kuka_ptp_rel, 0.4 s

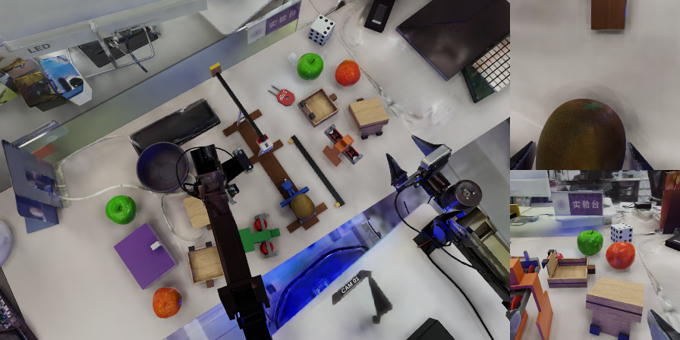R joints -3 0 1 -4 1 3, 244 -320 144, 99 -8 -10, -8 -100 -4, 84. L joints -21 141 129 -56 5 75, 517 82 32, 25 -20 -95, -96 10 -28, 65. Camera 277 158 1062, 17 -16 -97, -63 -77 1

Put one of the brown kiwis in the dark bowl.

L: PTP_REL {A1 -0.12, A2 0.14, A3 0.31, A4 -0.24, A5 -0.31, A6 -0.39}
L: GRIP(13.4)
